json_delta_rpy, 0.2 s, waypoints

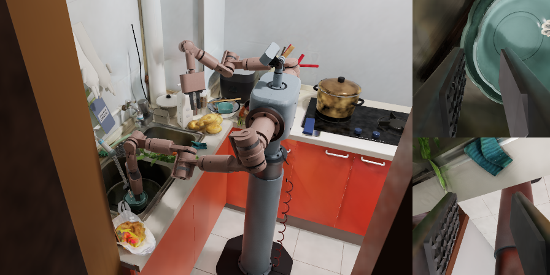R 445 -125 415, -23 29 -93, -45 -88 -16, 34. L 580 332 102, 2 -2 -100, 70 -71 3, 21. Camera -250 1457 1394, 31 -77 -56, -93 -37 0

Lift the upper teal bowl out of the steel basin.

{"right": {"position": {"x": 1.0, "y": -1.9, "z": 0.9}, "rotation": {"roll": 0.0, "pitch": -0.1, "yaw": -0.2}}, "left": {"position": {"x": 0.4, "y": 0.1, "z": -2.3}, "rotation": {"roll": -0.1, "pitch": 0.1, "yaw": -0.1}, "grip": 0.27}}
